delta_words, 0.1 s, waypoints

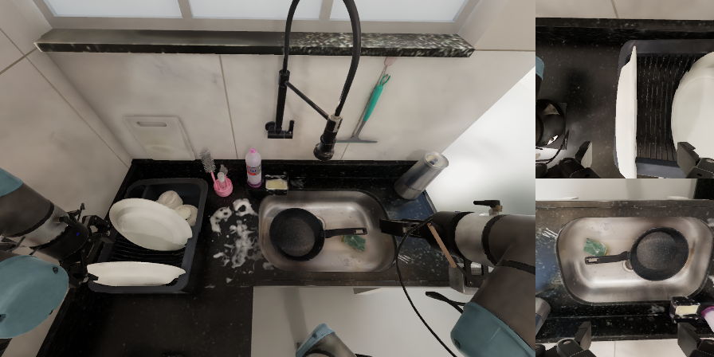R 320 452 181, -2 88 47, -100 -3 1, 88. L -416 545 120, 1 99 -10, -5 10 99, 88. Camera 866, 1 82 57, 100 -1 0

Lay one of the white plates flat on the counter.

L down 11 near 1 ccw 1
